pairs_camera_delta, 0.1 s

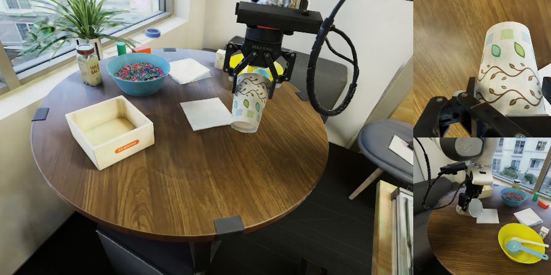R 101 -97 544, -11 87 48, -99 -16 6, 78. Camera 400, 10 -74 -67

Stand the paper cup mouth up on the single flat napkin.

position x=-19 y=-28 z=-8 rotation rx=+13.2 ry=+3.6 rz=-0.5 grip=-1
